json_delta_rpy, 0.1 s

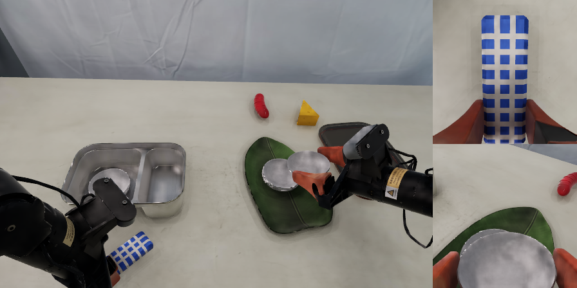R 350 -190 81, 65 64 -41, 70 -71 0, 77. L 165 151 49, 15 -15 -98, -72 -70 0, 33. Camera -7 -6 485, 71 -1 -70, 1 -100 2

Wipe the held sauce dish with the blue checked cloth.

{"right": {"position": {"x": -0.1, "y": -0.2, "z": 0.5}, "grip": 0.66}, "left": {"grip": 0.20}}
